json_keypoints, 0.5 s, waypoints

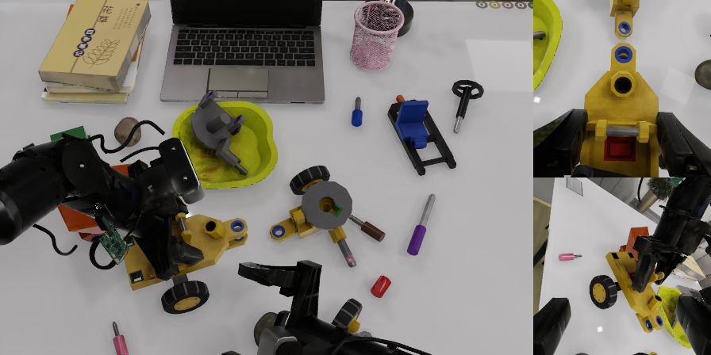R 213 -14 151, 50 79 -35, 76 -20 61, 87. L 345 66 101, 15 -46 -88, -94 -33 1, 54. Camera 6 -37 726, 56 -1 -83, -1 -100 0
{"right": {"points": [153.4, -109.0, 193.8, 172.4, -3.1, 118.6, 253.8, -24.9, 184.1]}, "left": {"points": [327.1, 120.7, 206.5, 310.5, 53.7, 101.6, 380.2, 78.1, 101.0]}}

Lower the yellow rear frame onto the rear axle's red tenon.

{"right": {"points": [153.4, -109.0, 193.9, 172.4, -3.1, 118.5, 253.8, -24.8, 184.3]}, "left": {"points": [327.0, 119.9, 189.5, 329.6, 61.1, 83.6, 360.9, 71.8, 83.6]}}
